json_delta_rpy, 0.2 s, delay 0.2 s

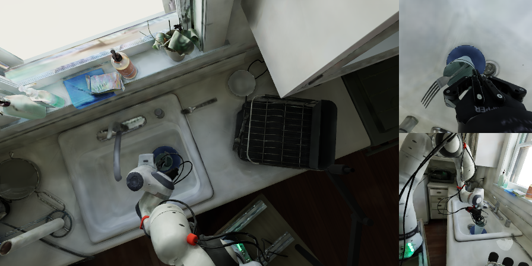R 536 -8 -41, 2 -13 -99, -17 98 -14, 5. Camera 438 -192 1151, 9 -8 -99, -64 -77 0

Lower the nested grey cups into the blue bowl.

{"arm": {"position": {"x": 4.6, "y": 0.1, "z": -10.2}, "grip": 0.00}}
